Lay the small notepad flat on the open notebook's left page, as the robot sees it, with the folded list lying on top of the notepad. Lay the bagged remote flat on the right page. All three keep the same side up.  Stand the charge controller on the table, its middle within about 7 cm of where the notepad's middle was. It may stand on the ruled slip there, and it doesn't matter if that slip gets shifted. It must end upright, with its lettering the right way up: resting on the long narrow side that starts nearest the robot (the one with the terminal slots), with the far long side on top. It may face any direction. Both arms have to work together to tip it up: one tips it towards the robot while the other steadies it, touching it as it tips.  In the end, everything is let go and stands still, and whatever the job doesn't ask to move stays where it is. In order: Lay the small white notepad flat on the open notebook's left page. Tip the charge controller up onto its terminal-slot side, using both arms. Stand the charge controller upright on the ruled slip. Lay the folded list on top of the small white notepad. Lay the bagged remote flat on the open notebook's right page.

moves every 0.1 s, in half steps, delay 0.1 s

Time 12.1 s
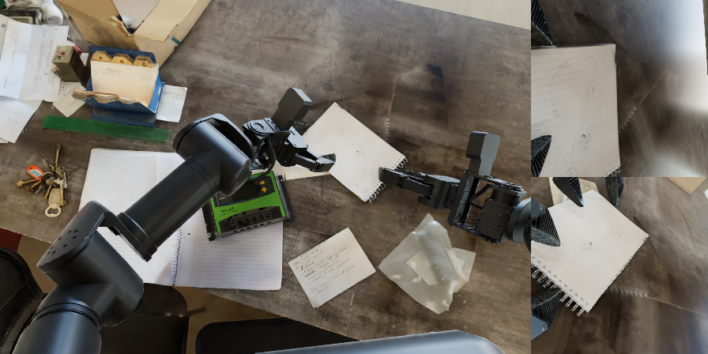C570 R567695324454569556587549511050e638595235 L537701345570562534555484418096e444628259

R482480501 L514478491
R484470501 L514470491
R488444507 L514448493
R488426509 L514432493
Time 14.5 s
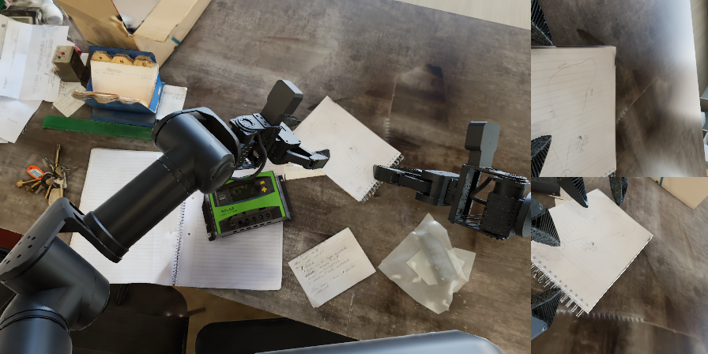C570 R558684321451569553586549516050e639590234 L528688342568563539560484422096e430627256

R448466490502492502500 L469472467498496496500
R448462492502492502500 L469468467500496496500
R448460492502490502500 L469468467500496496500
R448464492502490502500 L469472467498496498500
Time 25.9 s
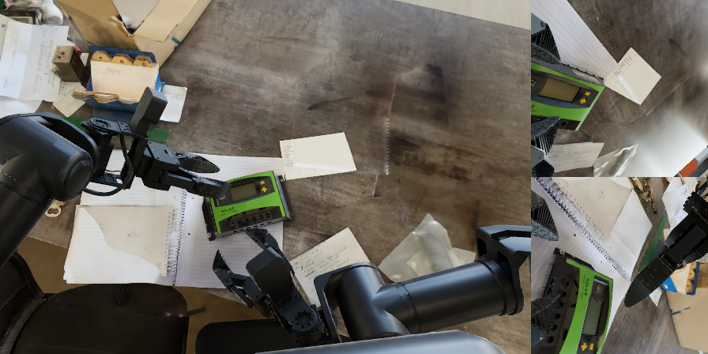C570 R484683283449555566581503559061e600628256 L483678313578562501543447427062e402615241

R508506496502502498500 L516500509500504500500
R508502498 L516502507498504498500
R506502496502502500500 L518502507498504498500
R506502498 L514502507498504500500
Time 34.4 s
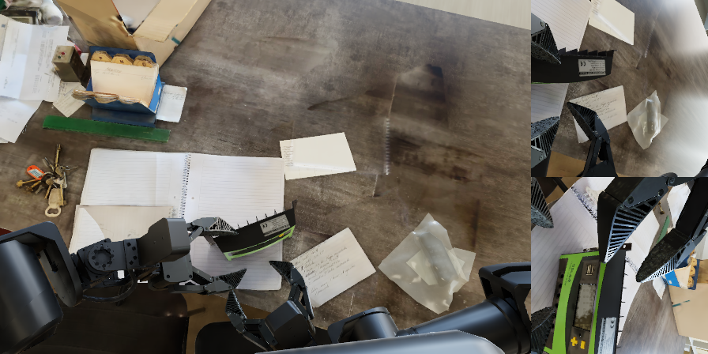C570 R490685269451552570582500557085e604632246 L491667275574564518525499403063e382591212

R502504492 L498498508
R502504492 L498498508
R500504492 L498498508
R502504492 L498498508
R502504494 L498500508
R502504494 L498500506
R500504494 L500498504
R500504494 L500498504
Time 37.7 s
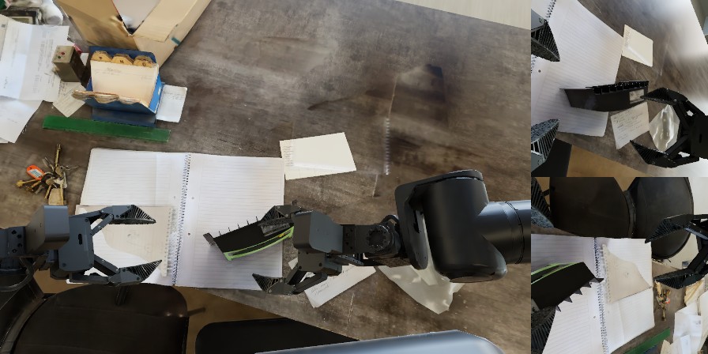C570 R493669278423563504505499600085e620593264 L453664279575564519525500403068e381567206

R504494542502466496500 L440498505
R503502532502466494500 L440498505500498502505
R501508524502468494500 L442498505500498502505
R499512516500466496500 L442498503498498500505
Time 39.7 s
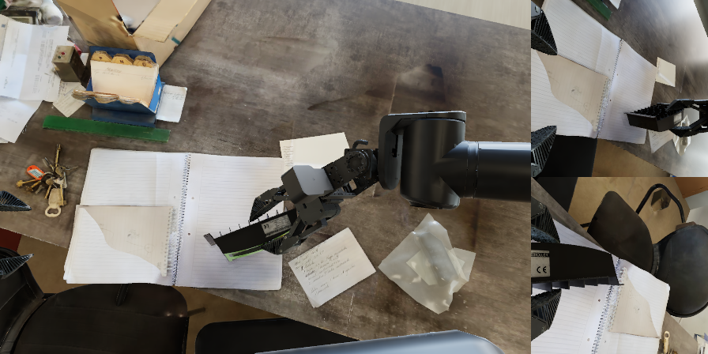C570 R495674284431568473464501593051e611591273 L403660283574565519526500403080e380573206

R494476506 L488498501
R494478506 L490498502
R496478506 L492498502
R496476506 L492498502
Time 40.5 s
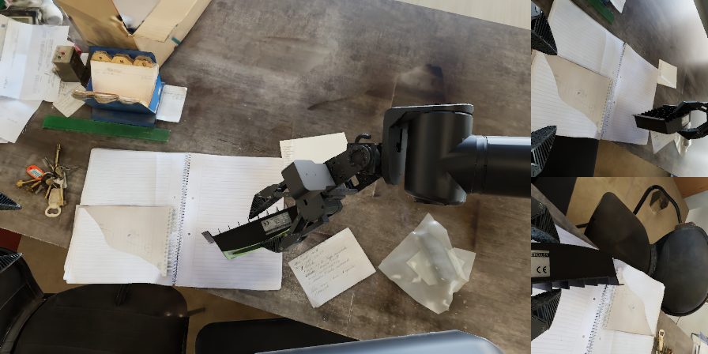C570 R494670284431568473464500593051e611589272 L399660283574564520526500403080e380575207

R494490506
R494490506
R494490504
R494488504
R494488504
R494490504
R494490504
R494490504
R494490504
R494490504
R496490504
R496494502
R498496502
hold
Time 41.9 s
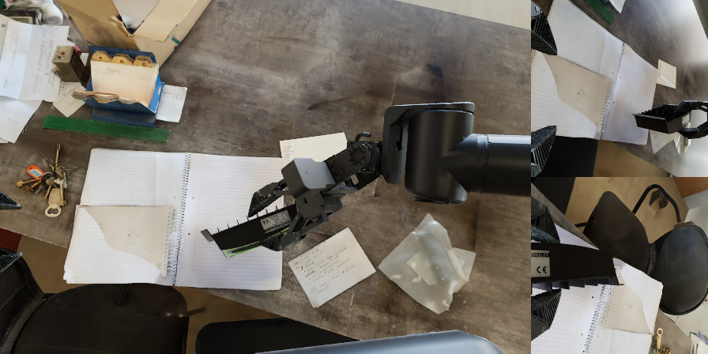C570 R494670284431567474464500593051e612589272 L399660283574564520526500403080e380575207

hold
R508498508
R515498517500502500490
R531502531500506500490
R540502540500506500490
R546504544500508498490
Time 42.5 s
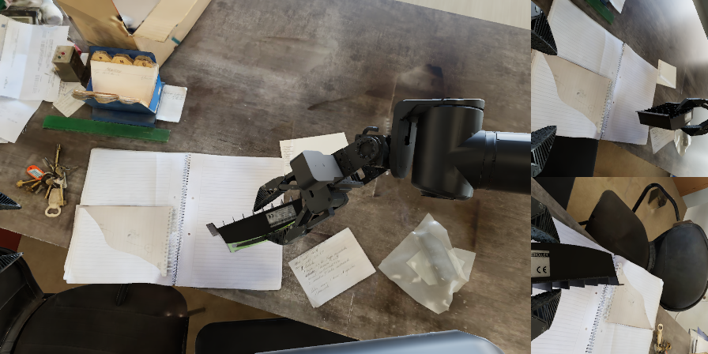C570 R499669289430567475466500594051e614588271 L399660283574564520526500403080e380575207

R544504542500508498490
R544504540
R544504540500506500490
R544504542500508500490
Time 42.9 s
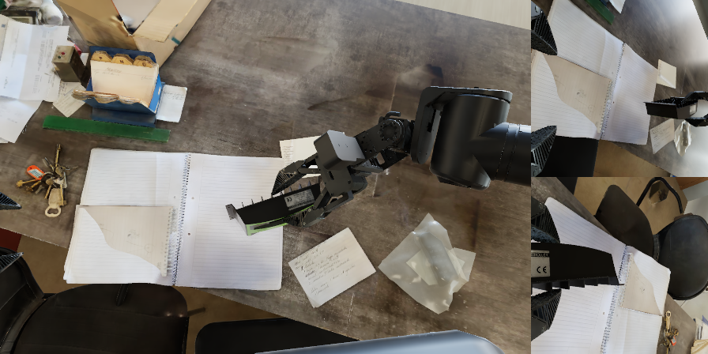C570 R507669297429567478470500595051e617587268 L399660283574564520526500403080e380575207

R544506540500506500490
R544506538500506498490
R544506538500508498490
R544502540500506500490
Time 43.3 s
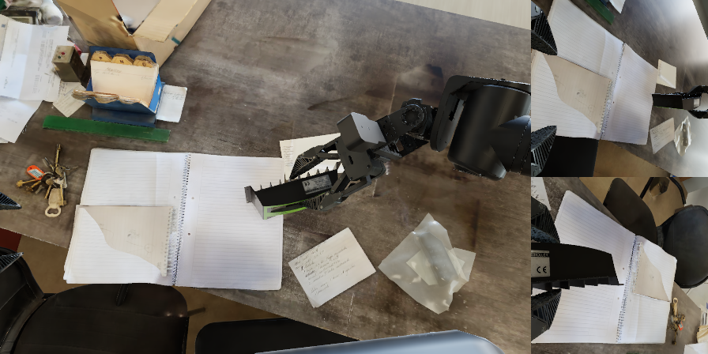C570 R516670306429567481474500597051e620587266 L399660283574564520526500403080e380575207

R544504542500506500490
R544506540500508500490
R544504538500508500490
R544504538498506500490
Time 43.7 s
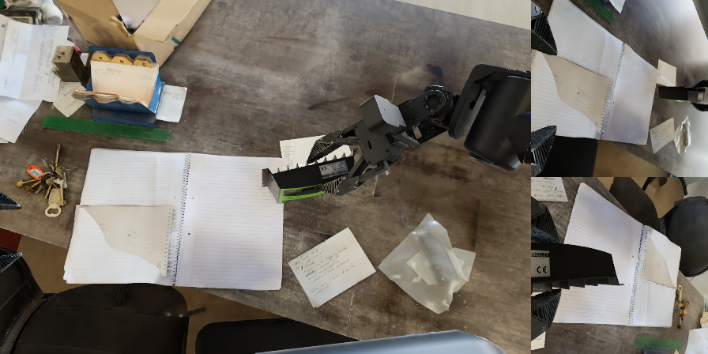C570 R524670313428567484478500597051e621587265 L399660283574564520526500403080e380575207

R542504540498506500490
R542504540500506500490
R540504538500506500490
R540504538500508500490
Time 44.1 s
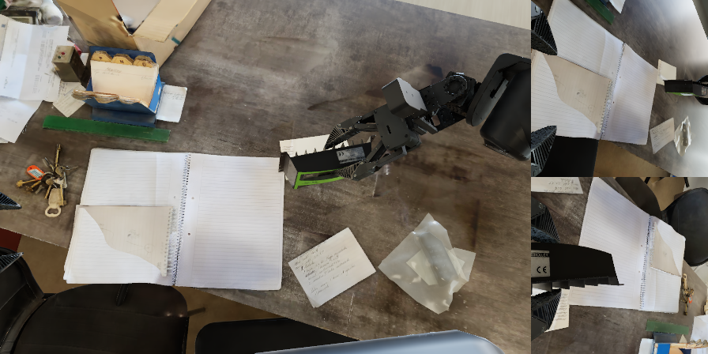C570 R533670321427567486481500598051e621588265 L399660283574564520526500403080e380575207

R540504538500506500490
R540504538498506500490
R540504540498506500490
R538504538500506500490
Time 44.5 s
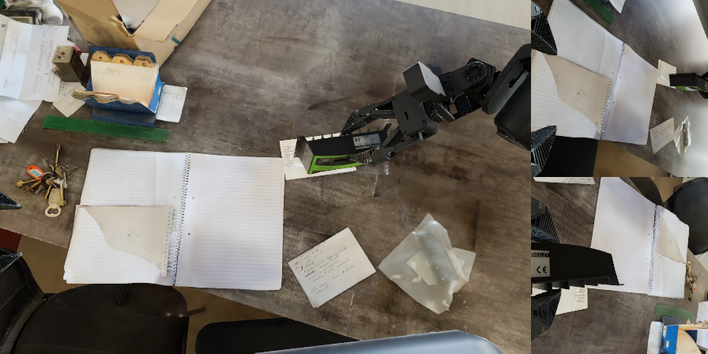C570 R541671329427567489485500599051e620589265 L399660283574564520526500403080e380575207

R538504538500506500490
R533512530500506500490
R527520525
R517526513
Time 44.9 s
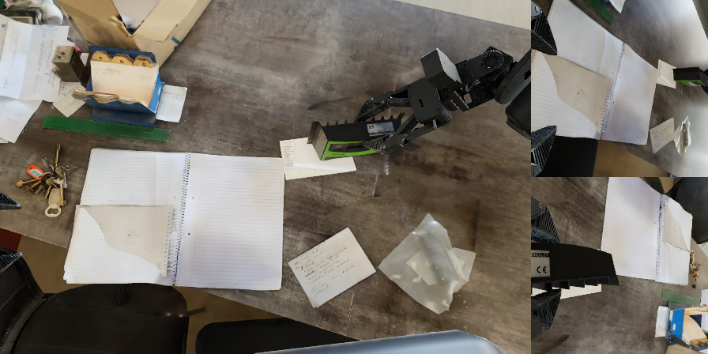C570 R548672335426567492489499599051e618591267 L399660283574564520526500403080e380575207

R508528508
R500524502
R500520500
R500516498
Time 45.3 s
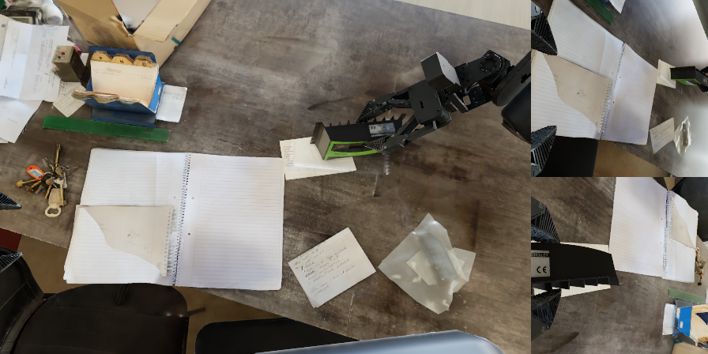C570 R549677337426567492489499599051e615594268 L399660283574564520526500403080e380575207

R500514498
R498504498498502500521
R500498498498502500521
R502490500500500500532
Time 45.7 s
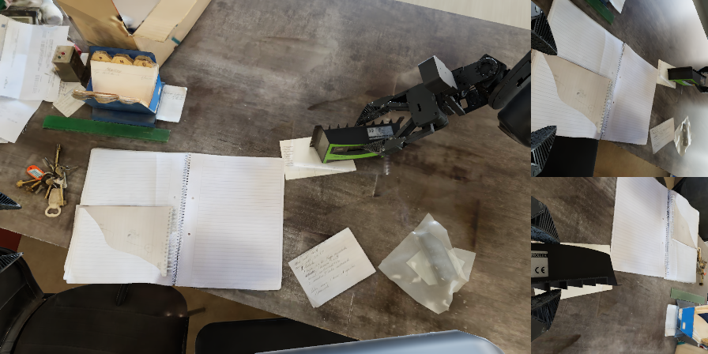C570 R548677337426566492489500599068e615594268 L399660283574564520526500403080e380575207

R508494500500502498522
R506478498498502498513
R508462498498500498505
R508444500
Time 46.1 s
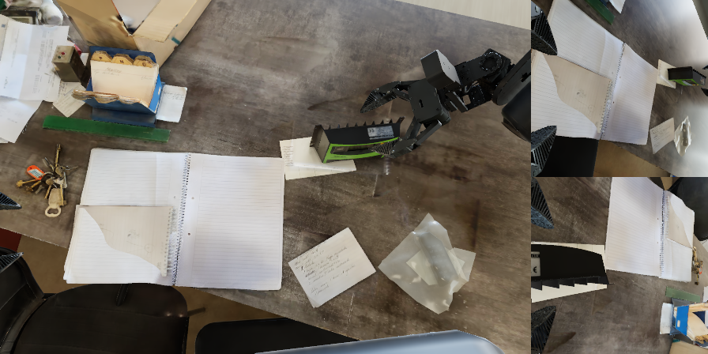C570 R548672336426567492489500599085e617591267 L399660283574564520526500403080e380575207

R506434500
R506458500
R506488502
R508508496
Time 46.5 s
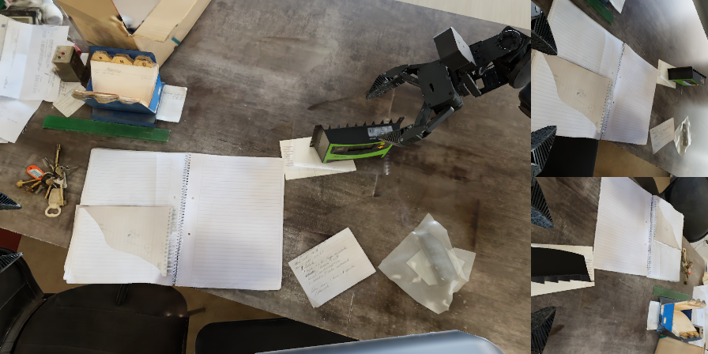C570 R548663337426567492489499599085e620587266 L399660283574564520526500403080e380575207

R506508496
R506508496
R506508496
R506508496
R506508496
R506508496
R504506498
R502504498
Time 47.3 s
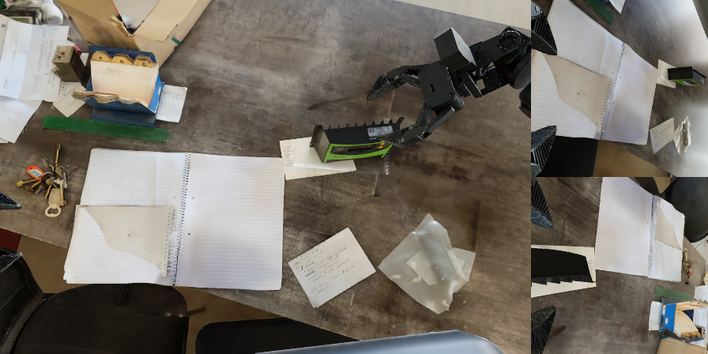C570 R549664336426567492489500599085e620587266 L400660283574564520526500403080e380575207

R502504498
R502504498
R502504498
R502504498
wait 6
R501500480488506497495
R502500460478512495495
R500492454476514495490
R500492454476514493492
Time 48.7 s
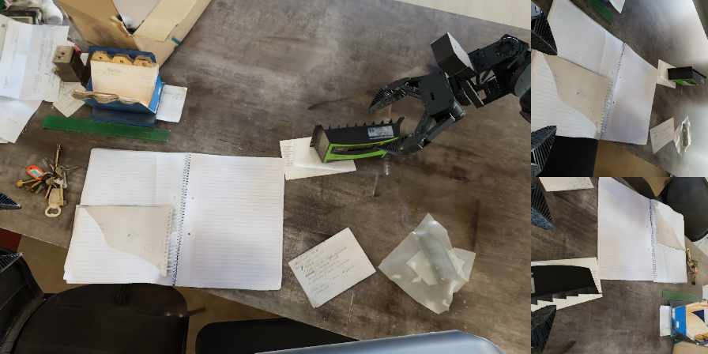C570 R549665329428568488497514599080e623585264 L399660283574564520526500403080e380575207

R502496456474514493490
R500498456474514495493
R500502456476514495490
R500504454476514495493
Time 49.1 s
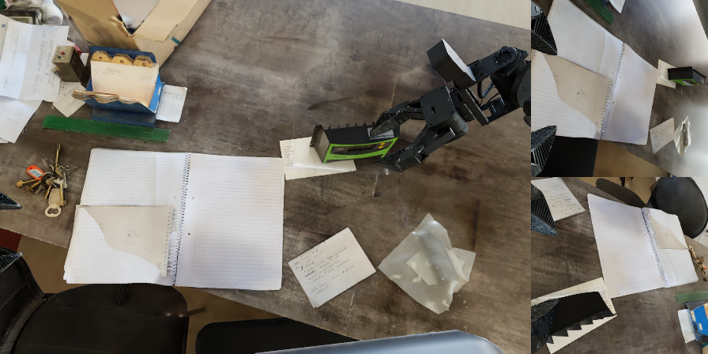C570 R550666319430569482509534594069e626582261 L400660283574564520526500403080e380575207

R500506454474514495490
R500508454474514495493
R500512456474514493490
R502514456474512493493
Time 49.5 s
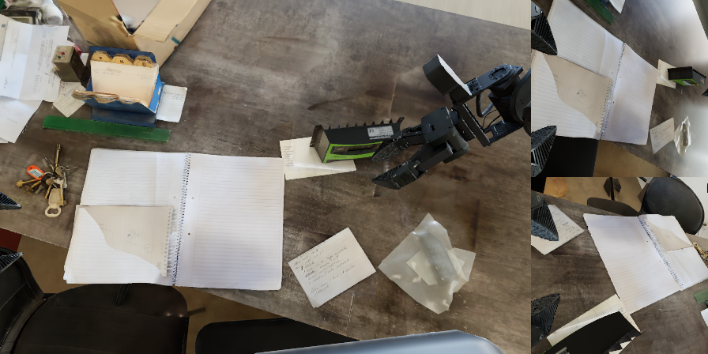C570 R550668309431568476521551583059e627582259 L400660283574564520526500403080e380575207

R500516454476512495490
R500520454474514495493
R502524450472514493490
R502526452474514493493
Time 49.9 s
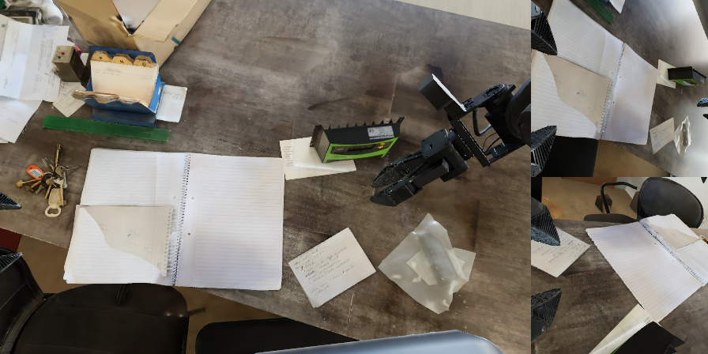C570 R551672299431566470531565569049e627583259 L400660283574564520526500403080e380575207

R498528452474514495490
R498532450472514495493
R500532454474512493490
R500528462478510495492
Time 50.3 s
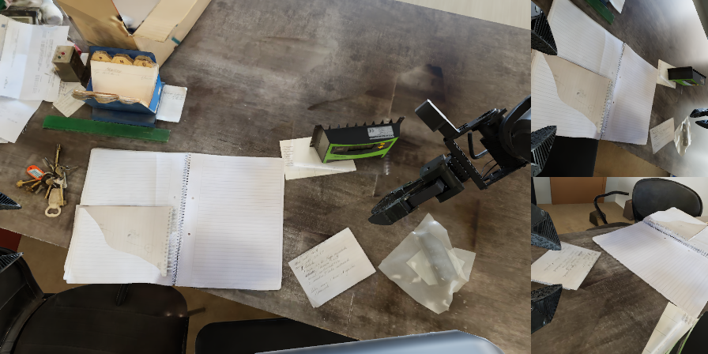C570 R551678289430562465541575552039e627585259 L400660283574564520526500403080e380575207

R499522470484508497495
R501514482492504498500
R499512486492504498494
R499512488492504498494
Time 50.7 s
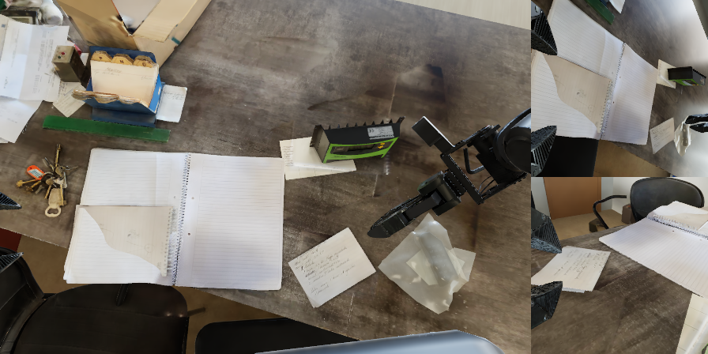C570 R551682284430560462545579543032e626587259 L400660283574564520526500403080e380575207

R499514486492504498495
R499510488492504498500
R498508490494502498500
R498508492496502500500
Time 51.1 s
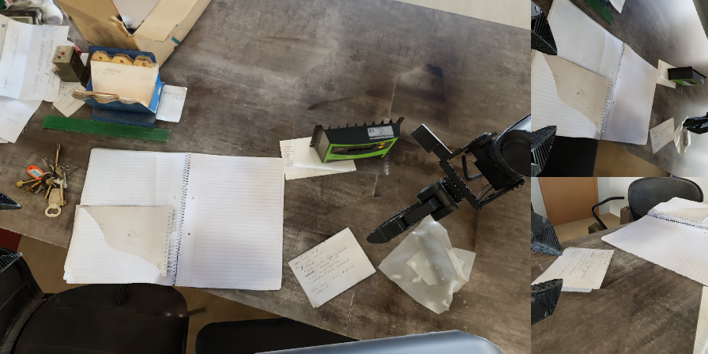C570 R551683282430560461547580538028e626588259 L400660283574564520526500403080e380575207

R498508492496502500500
R498508492494504500500
R496506494
R498504496
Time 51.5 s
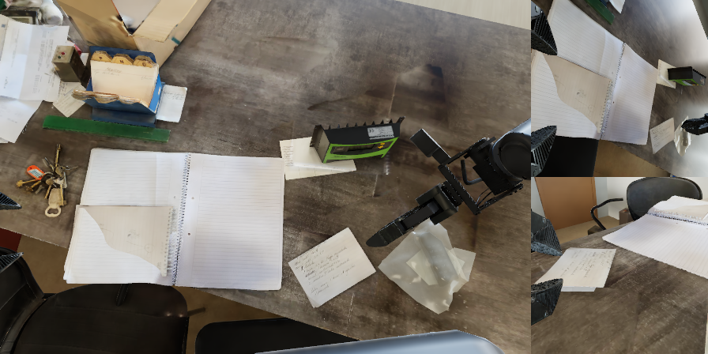C570 R551685280429559461548581535028e626589259 L400660283574564520526500403080e380575207

hold
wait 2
R492522498
R488544495
R490546492
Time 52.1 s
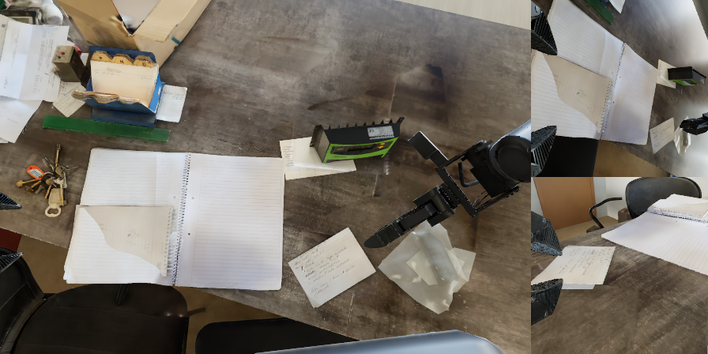C570 R550689280429559461547581535028e625591260 L400660283574564520526500403080e380575207

R492536492
R490522494
R486514491
R484506493
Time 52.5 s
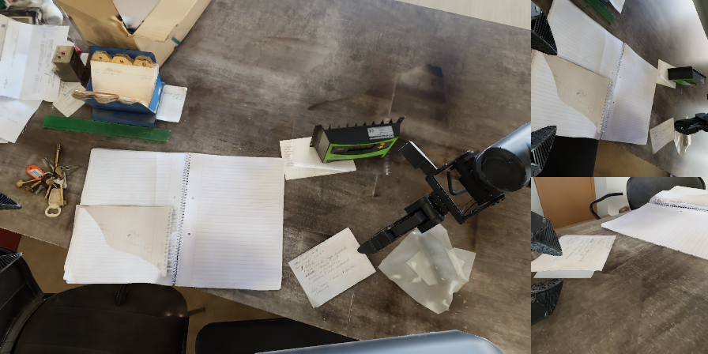C570 R548694278429559461548581534028e623594261 L400660283574564520526500403080e380575207

R482502491
R486500493
R488500495
R494496500500500500472
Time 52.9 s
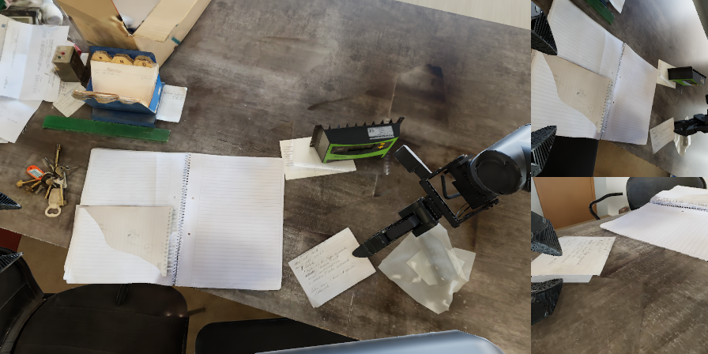C570 R546694277429559461548581534028e623594261 L400660283574564520526500403080e380575207

R496494500500500500472
R498490502500500500481
R502492506502500498492
R506474508498500504492
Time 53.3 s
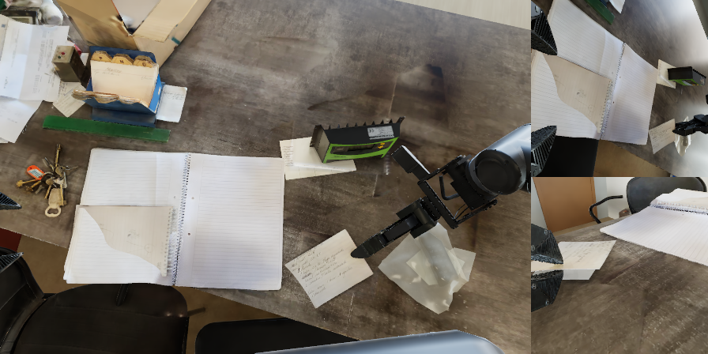C570 R545693276429558460548581534009e623594261 L400660283574564520526500403080e380575207

R508454508495500512492
R511450515495500514494
R511450513493500514500
R509450512493500514500
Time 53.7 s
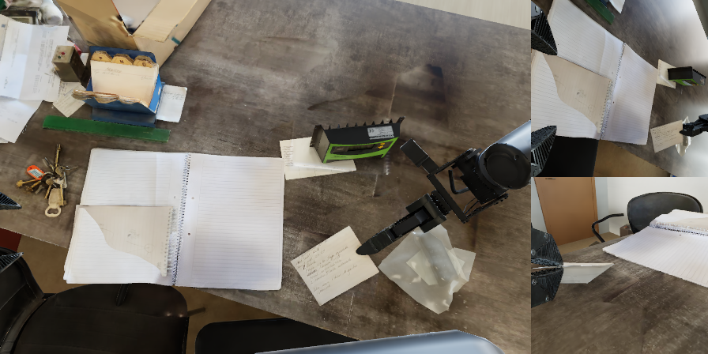C570 R546683276424548456539588529001e624592260 L400660283574564520526500403080e380575207

R507448512493502514500
R505468512498502508500
R504490510
R500496506
